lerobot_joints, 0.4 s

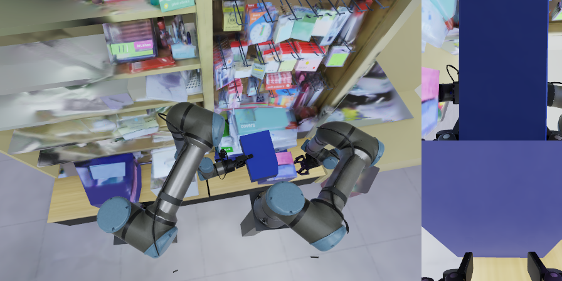R joints -136 -186 -67 -53 120 214, 339 -630 344, 2 73 -68, 100 -1 1, 60. L joints -122 -166 -107 -84 -44 90, 328 -292 629, 24 -97 6, -5 4 100, 66. Camera -154 -39 1804, 47 -2 -88, -9 -100 -2
{"right_j1.pos": -135.6, "right_j2.pos": -185.7, "right_j3.pos": -67.3, "right_j4.pos": -53.0, "right_j5.pos": 120.3, "right_j6.pos": 214.3, "right_grip.pos": 69, "left_j1.pos": -121.6, "left_j2.pos": -166.2, "left_j3.pos": -106.8, "left_j4.pos": -83.8, "left_j5.pos": -44.0, "left_j6.pos": 89.7, "left_grip.pos": 76}

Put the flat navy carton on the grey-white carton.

{"right_j1.pos": -135.6, "right_j2.pos": -185.7, "right_j3.pos": -67.3, "right_j4.pos": -53.0, "right_j5.pos": 120.3, "right_j6.pos": 214.3, "right_grip.pos": 69, "left_j1.pos": -108.3, "left_j2.pos": -153.5, "left_j3.pos": -125.0, "left_j4.pos": -81.1, "left_j5.pos": -26.2, "left_j6.pos": 89.5, "left_grip.pos": 30}
